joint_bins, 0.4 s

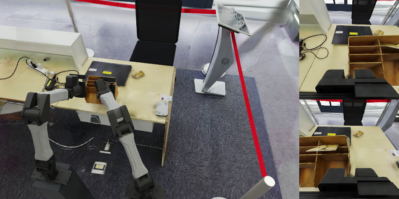R joints 38 142 122 -24 30 23, 530 74 106, 80 0 -60, 1 -100 2, 2. L joints 3 115 76 1 2 0, 523 268 101, 79 1 -62, 3 -100 2, 2. Camera -300 -329 1087, 65 12 -75, 18 -98 0

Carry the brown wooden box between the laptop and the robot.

138 170 198 96 135 136 0 147 136 129 134 141 138 0
